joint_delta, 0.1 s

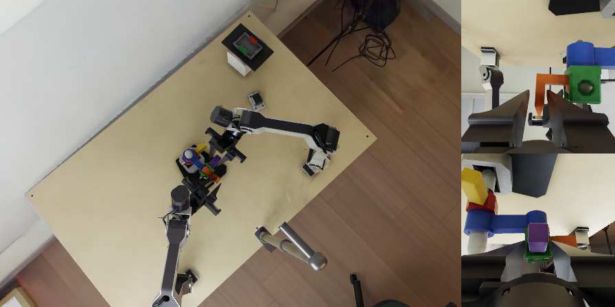R joints 34 95 77 -46 -43 -54, 248 -37 186, -11 75 -65, -99 -14 1, 32. L joints -46 77 51 -12 34 22, 186 11 187, 5 -86 -51, 100 7 -2, 23. Camera 44 72 1495, 14 -13 -98, -66 -75 0

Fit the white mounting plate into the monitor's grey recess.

R478472524457504512508 L553462505439535536501
